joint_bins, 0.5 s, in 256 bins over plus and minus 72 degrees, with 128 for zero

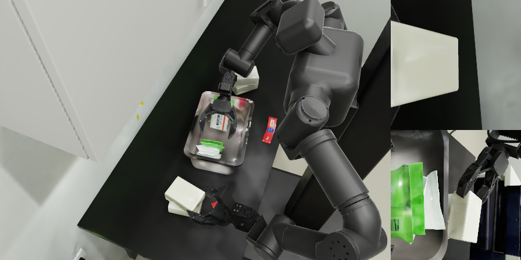R joints 120 -132 -78 -110 -42 -3 22, 274 88 117, -13 90 -42, 99 14 0, 100. L joints 75 47 14 -122 36 -17 7, 245 351 83, 87 -16 -47, -18 -98 0, 85. Camera 59 803 1167, 23 -55 -80, -92 -39 1

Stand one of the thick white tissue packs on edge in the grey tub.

114 151 127 108 115 146 141 237 167 135 190 105 136 150 92 148
